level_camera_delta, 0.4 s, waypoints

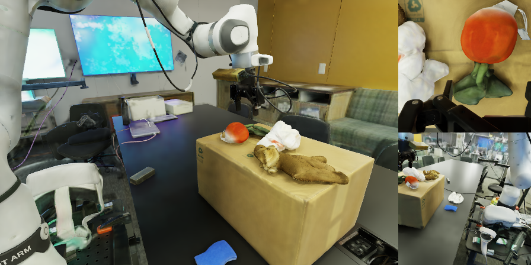R 172 193 712, 12 99 7, -50 0 87, 89. Camera 560, -1 35 94, 100 4 0

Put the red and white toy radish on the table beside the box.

R510570500500500500481
